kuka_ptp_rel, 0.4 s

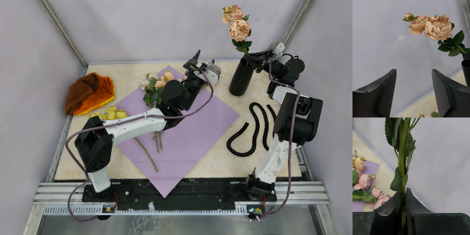R joints -18 115 75 67 -67 5, 524 -310 266, 62 76 17, 70 -64 32, 4. L joints -55 107 81 51 -20 39, 387 -108 389, 77 -50 40, -31 -84 -44, 55. Camera -112 -20 851, 49 3 -87, 0 -100 -3

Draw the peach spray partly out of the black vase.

R: PTP_REL {A1 0.01, A2 0.25, A3 0.38, A4 0.26, A5 -0.28, A6 0.48}
R: GRIP(43.8)
L: GRIP(54.1)
